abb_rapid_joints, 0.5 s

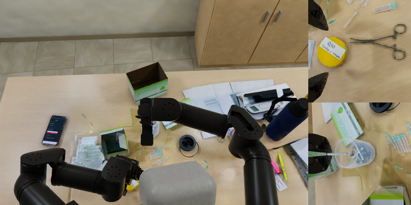R joints -83 -9 87 -81 38 -16 81, 524 78 164, 42 0 -91, 0 100 0, 5. L joints -66 52 -106 -147 -19 80 -66, 250 157 33, -1 0 -100, -94 35 0, 92. Camera 2 36 1196, 49 2 -87, 2 -100 -1
T_ROB_R: MoveAbsJ [-82.8,-9.2,87.4,-81.1,38.1,-16.0,81.5], vmax, fine, tool0;
T_ROB_R: g_MoveTo 4.6;
T_ROB_L: MoveAbsJ [-66.2,51.9,-106.1,-146.6,-18.7,79.8,-66.5], vmax, fine, tool0;
T_ROB_L: g_MoveTo 92.4;

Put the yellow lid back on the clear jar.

T_ROB_R: MoveAbsJ [-80.8,-9.4,88.8,-81.3,40.2,-14.9,79.8], vmax, fine, tool0;
T_ROB_R: g_MoveTo 0.0;
T_ROB_L: MoveAbsJ [-62.9,51.8,-106.0,-143.6,-18.9,77.6,-63.5], vmax, fine, tool0;
T_ROB_L: g_MoveTo 92.1;
